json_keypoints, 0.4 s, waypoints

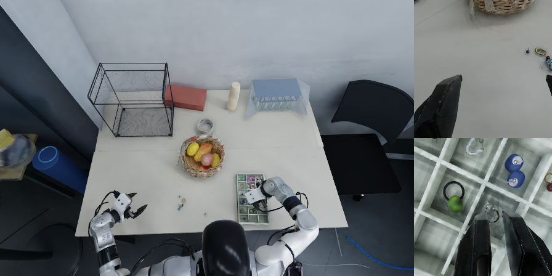R 251 -178 30, -15 36 -92, 94 35 -2, 10. L 249 304 144, 61 -61 -50, -70 -71 1, 63. Camera 23 56 1056, 48 -3 -88, -4 -100 1
{"right": {"points": [269.5, -220.6, 140.6, 237.0, -183.1, 30.3, 265.2, -172.7, 29.6]}, "left": {"points": [175.4, 376.8, 204.2, 219.7, 274.1, 144.0, 278.1, 333.3, 143.5]}}

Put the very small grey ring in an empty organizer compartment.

{"right": {"points": [270.4, -223.1, 141.4, 243.9, -183.4, 30.8, 262.7, -176.6, 30.6]}, "left": {"points": [175.4, 376.8, 204.2, 219.4, 273.7, 144.2, 278.4, 333.4, 143.7]}}
